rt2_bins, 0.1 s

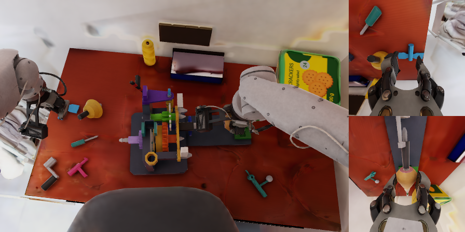R 442 -200 108, 10 3 -99, 99 3 10, 52. L 501 356 67, 2 -3 -100, 21 98 -3, 42. Camera 167 -24 852, 37 0 -93, 0 -100 0

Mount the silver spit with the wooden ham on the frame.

0 128 127 128 127 128 128 232 128 130 127 129 130 127 164
